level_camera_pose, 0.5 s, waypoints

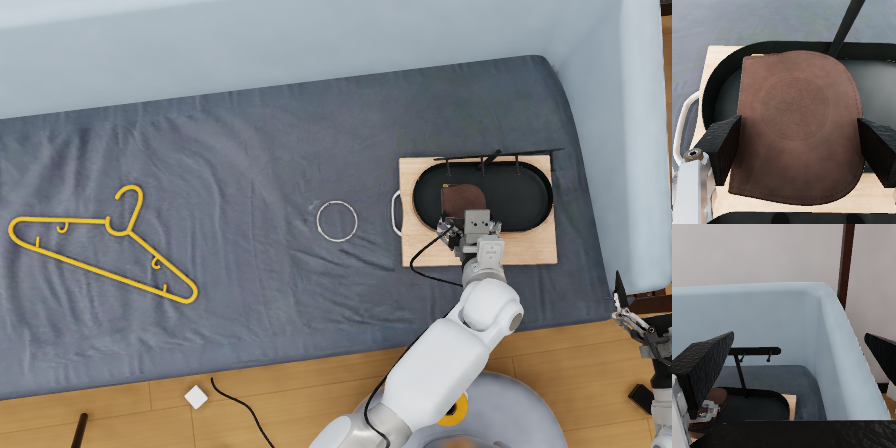R 506 1099 116, -16 1 99, 99 6 16, 97. L 265 1366 259, -1 71 70, 100 0 2, 77. Camera 1459, 0 99 17, 100 0 0
R626775279484501599599506516097 L566841315499571570600500502077

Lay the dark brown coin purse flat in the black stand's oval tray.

L566851324499570572600500502037
